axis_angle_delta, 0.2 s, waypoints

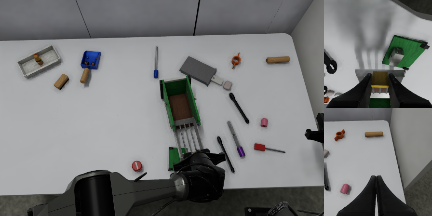R 272 -440 171, 84 -1 -53, -2 -100 -1, 0. L 194 -89 68, 48 9 -87, -20 98 -1, 24. Camera 9 2 853, 40 0 -92, -1 -100 -1

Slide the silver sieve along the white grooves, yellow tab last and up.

right position: 0.0 0.0 0.0; rotation: -0.34 -0.64 -0.69 0.1
left position: 0.7 0.0 0.1; rotation: -0.90 -0.39 -0.20 0.3; gripper: 0.0
